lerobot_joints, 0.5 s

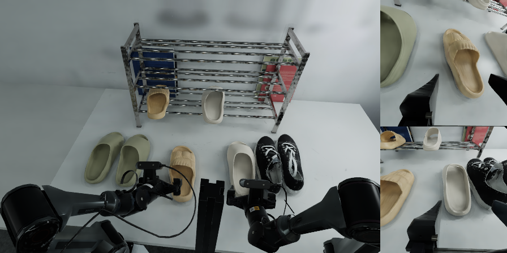R joints 82 98 -27 94 -61 -26, 218 -98 86, 87 0 -50, 1 -100 1, 100. L joints -40 67 -9 -57 -19 20, 228 186 77, 70 -25 -67, -10 -96 25, 99. Camera -197 63 806, 69 6 -72, 9 -100 0
{"right_j1.pos": 82.1, "right_j2.pos": 97.6, "right_j3.pos": -26.9, "right_j4.pos": 93.6, "right_j5.pos": -60.9, "right_j6.pos": -26.3, "right_grip.pos": 100, "left_j1.pos": -39.9, "left_j2.pos": 66.8, "left_j3.pos": -8.8, "left_j4.pos": -56.8, "left_j5.pos": -19.1, "left_j6.pos": 20.5, "left_grip.pos": 100}

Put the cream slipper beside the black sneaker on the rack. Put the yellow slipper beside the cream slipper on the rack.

{"right_j1.pos": 82.1, "right_j2.pos": 97.6, "right_j3.pos": -26.9, "right_j4.pos": 93.6, "right_j5.pos": -60.9, "right_j6.pos": -26.3, "right_grip.pos": 100, "left_j1.pos": -80.6, "left_j2.pos": 83.9, "left_j3.pos": -11.4, "left_j4.pos": -87.4, "left_j5.pos": -54.1, "left_j6.pos": 16.0, "left_grip.pos": 100}
